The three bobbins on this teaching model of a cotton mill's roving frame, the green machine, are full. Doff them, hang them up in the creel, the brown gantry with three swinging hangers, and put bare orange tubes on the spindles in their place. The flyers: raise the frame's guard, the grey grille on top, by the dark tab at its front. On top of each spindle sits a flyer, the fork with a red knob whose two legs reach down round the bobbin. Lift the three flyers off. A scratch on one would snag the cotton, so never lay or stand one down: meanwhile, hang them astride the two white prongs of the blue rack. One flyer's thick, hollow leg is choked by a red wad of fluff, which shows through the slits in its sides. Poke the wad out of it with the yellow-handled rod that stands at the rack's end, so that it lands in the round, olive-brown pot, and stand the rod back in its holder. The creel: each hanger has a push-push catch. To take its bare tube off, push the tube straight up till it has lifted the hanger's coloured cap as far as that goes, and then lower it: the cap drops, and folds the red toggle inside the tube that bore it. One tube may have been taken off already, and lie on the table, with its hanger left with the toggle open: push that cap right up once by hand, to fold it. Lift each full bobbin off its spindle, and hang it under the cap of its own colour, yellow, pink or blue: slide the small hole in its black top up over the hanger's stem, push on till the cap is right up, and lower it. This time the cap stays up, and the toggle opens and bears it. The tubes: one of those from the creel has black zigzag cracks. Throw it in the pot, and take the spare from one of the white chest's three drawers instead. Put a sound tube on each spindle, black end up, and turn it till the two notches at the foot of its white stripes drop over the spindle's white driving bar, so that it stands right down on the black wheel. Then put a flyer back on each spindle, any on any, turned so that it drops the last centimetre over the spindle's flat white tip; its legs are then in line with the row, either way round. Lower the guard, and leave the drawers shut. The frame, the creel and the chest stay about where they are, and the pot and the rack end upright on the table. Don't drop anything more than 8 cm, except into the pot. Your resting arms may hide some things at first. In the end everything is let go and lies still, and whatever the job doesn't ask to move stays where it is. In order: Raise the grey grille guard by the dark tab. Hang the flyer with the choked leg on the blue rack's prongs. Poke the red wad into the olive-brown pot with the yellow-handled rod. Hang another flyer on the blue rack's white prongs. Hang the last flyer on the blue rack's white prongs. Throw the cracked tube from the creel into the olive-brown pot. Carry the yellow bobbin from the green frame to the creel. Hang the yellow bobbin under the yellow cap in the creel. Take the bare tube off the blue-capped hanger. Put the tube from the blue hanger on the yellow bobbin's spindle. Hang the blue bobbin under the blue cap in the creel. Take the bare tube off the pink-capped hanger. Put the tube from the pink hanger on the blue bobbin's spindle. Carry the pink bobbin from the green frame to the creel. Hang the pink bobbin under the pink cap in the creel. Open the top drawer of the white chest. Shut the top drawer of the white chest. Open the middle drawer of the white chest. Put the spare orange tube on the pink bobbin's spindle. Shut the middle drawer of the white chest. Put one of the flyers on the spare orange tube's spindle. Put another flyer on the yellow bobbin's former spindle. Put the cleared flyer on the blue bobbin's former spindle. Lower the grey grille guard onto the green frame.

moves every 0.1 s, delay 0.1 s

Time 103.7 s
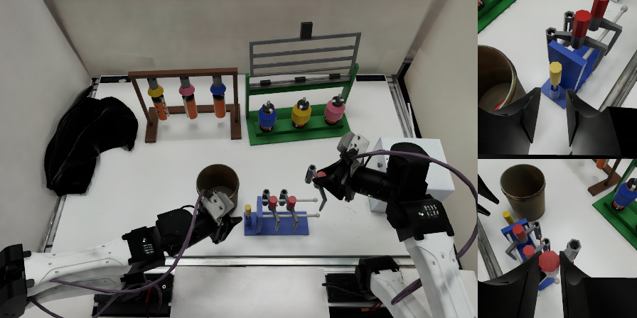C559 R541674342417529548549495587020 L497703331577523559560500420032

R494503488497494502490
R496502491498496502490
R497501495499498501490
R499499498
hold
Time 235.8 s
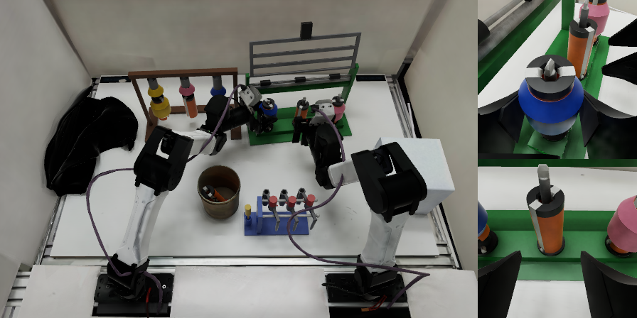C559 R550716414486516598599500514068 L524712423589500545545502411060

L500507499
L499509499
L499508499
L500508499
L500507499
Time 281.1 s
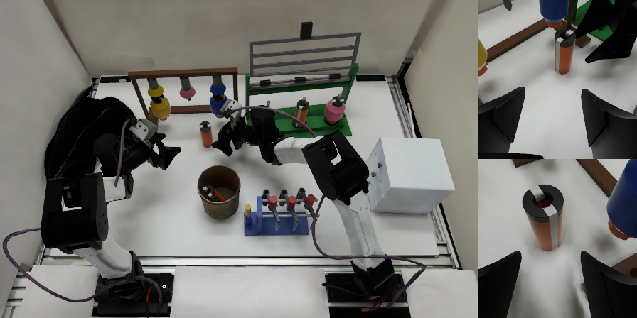C559 R478725407412527539540499591068 L447708391567513573574499433068

R498502498
R499502499
R500501499
hold
hold
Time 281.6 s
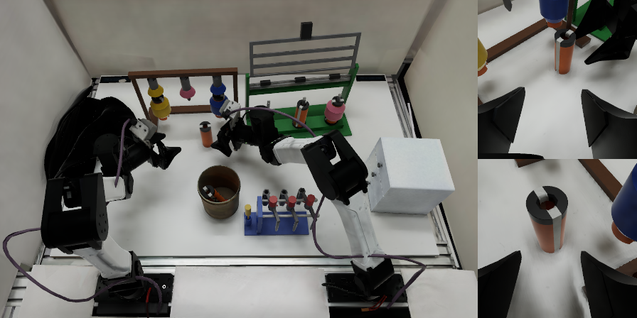C559 R477725407412527538539499592068 L447708391567513573574499433068

hold
R496501502
R492502504499502500500
R486502507
R483505507
R485507507498502499500
R489508506497503499500
R493509506496503499500
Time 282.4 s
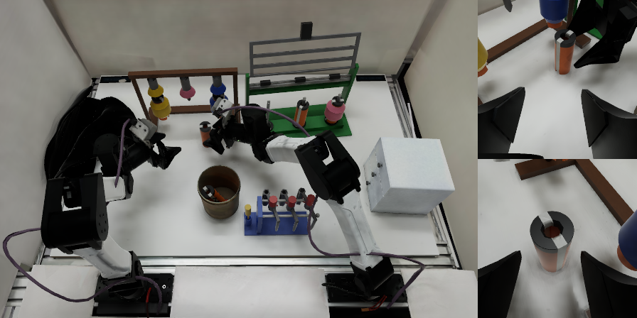C559 R470724408410524537537497593068 L447708391567513573574499433068

R495508506496503498500
R495506506496503499500
R497506504496503499500
R497506503496503499500
R496508503496503499500
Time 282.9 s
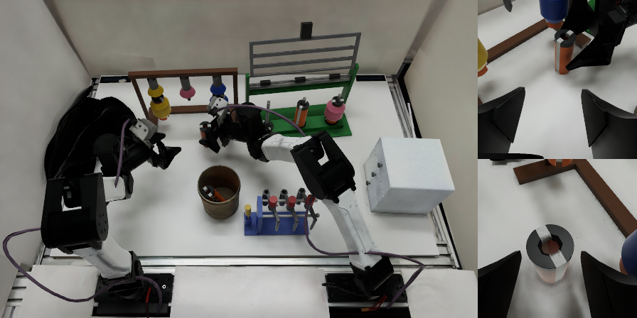C559 R467724410410524536537496593068 L447708391567513573574499433068

R496507503496503499500
R498507502496503499500
R501507501496503498500
R503506501496503499500
R503505502496503499500
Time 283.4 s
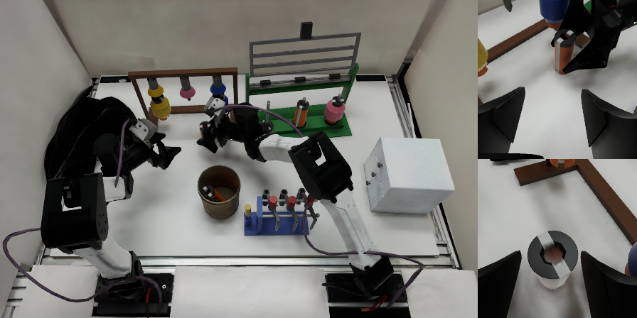C559 R465725410410525536536496593068 L447708391567513573574499433068

R503504502496503499500
R503504502497503499500
R502503502498502499460
R501502501499501500460
R500501500499501500460
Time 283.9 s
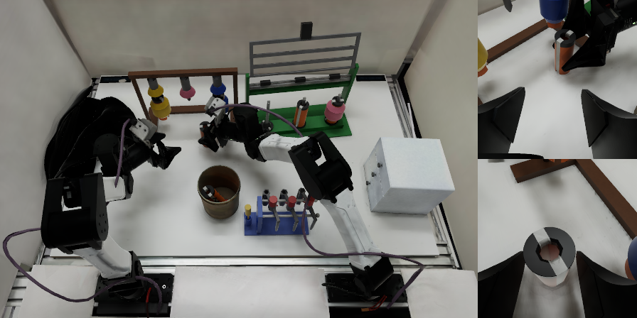C559 R466726411411527538539499592037 L447708391567513573574499433068

R500500500500500500464
R500500500500500500464
R500499500500500500464
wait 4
R500494500
R501488501500501500490
R503477502500503500490
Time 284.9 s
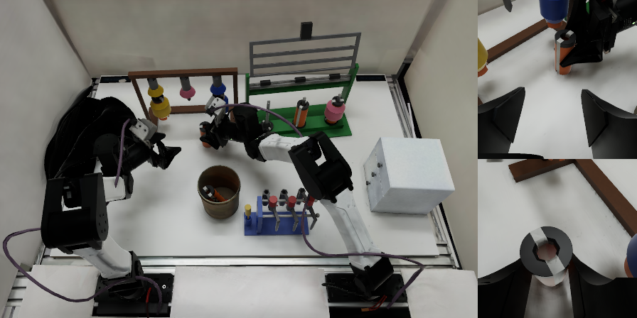C559 R466726411412527538539499592038 L447708391567513573574499433068

R506465504500506500490
R517456502501513499490
R528447501502519498490
R538438497504524499490
R542434495505527500490
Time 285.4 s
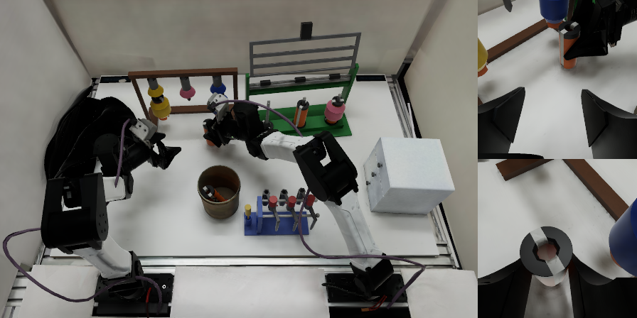C559 R472720411419533549552500586038 L447708391567513573574499433068

R544436495505528501490
R545443497504528500490
R547448500502528500490
R548451502501528500490
R550451505501528500490
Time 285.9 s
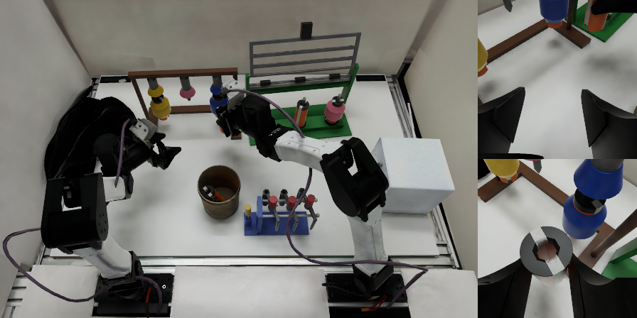C559 R486700410439531573575496566038 L447708391567513573574499433068

R551450506501528500490
R552449510500528501490
R553445514501528502490
R554440520503529503490
R556440521503529503490
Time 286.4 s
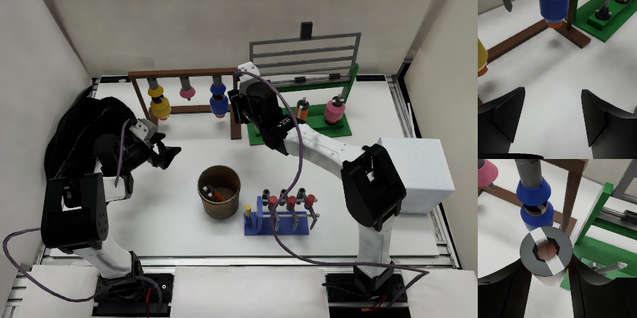C559 R499687414462533587591495541038 L447708391567513573574499433068

R556450521503528504490
R551461518503525503490
R543474513503521503490
R531482508502515502490
R524489507502512502490
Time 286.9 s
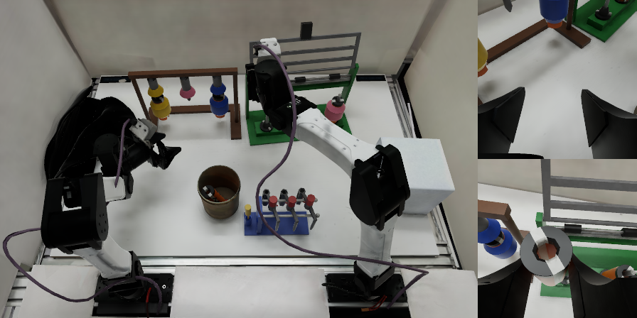C559 R513676421486530594599497516038 L447708391567513573574499433068

R520493508503510502490
R519497509503510502490
R518499510503509502490
R516501510503508502490
R513503510503506501490
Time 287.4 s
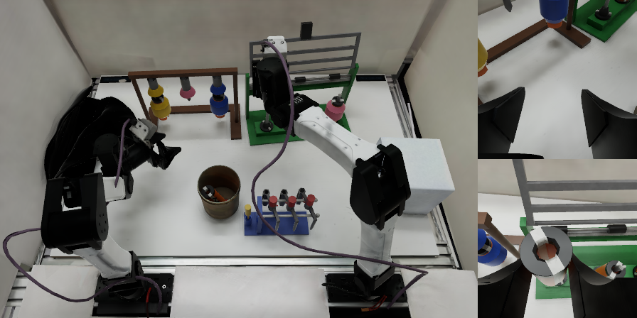C559 R517676422493530595600498508038 L447708391567513573574499433068

R510504509503505501490
R508505508503504501490
R508504507503503501490
R508503506502503501490
R508502505502503501490
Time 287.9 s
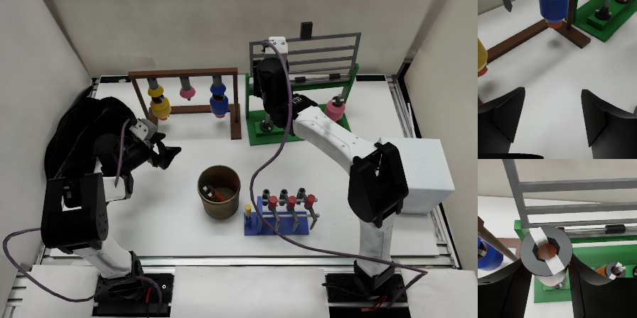C559 R518677424494529596600498507038 L447708391567513573574499433068

R508503504502503501490
R508503504502503501490
R508503504502503501490
R507502503
R505501502
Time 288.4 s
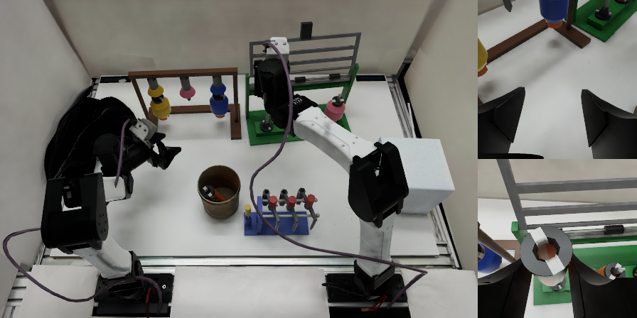C559 R519678425496528596600499505038 L447708391567513573574499433068

R502499501
hold
hold
hold
hold
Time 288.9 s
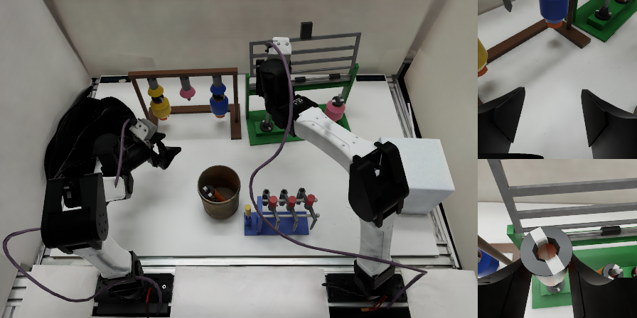C559 R520677425497527596600499504038 L447708391567513573574499433068

hold
R501506499
R501511498
R502516498499500499490
R502516499
R500512500
R500512501
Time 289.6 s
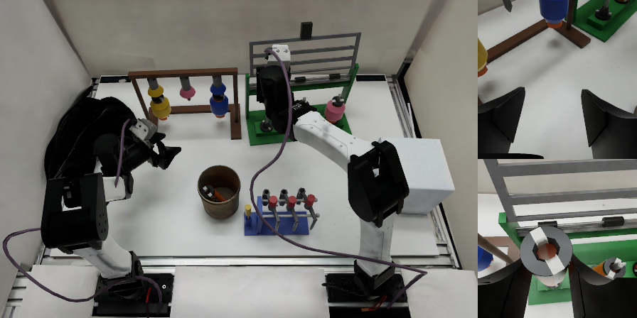C559 R520684424497529596600498504038 L447708391567513573574499433068

R500511501
R499512502
R499517502
R499522502
R499528502
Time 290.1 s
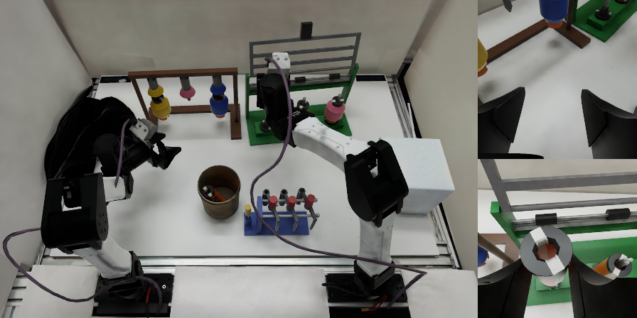C559 R521691423497529596600498504038 L447708391567513573574499433068

R498528502
R498520503
R498515503
R498509503503500501490
R498508503
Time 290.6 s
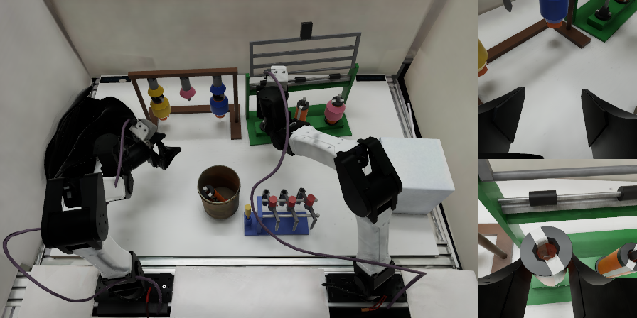C559 R521701423497529596600498504038 L447708391567513573574499433068

R498508502
R498509502
R499509502
R499508502
R499509501
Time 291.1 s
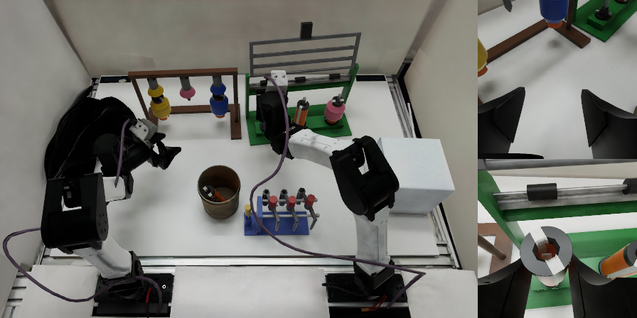C559 R521704424497528596600498503038 L447708391567513573574499433068

R499507501
R499504501
hold
hold
hold
